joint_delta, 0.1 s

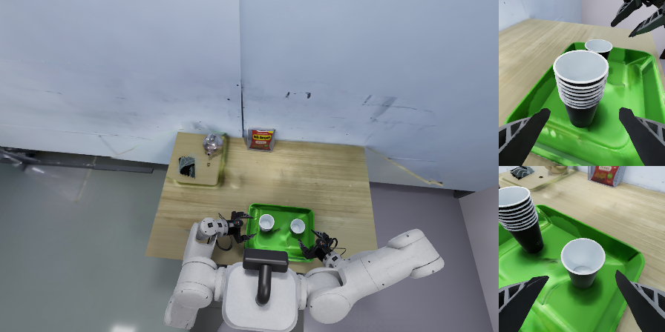R joints -136 39 51 -139 56 -44 -35, 237 -224 132, 63 45 -63, 58 -81 0, 81. L joints 118 -74 -92 -128 16 22 -72, 263 32 127, 26 -80 -54, -95 -31 1, 81. Camera 12 48 1319, 43 2 -90, 9 -100 2

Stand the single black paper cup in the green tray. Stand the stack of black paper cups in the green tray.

R525512472488498493502501 L505523494485481510510501
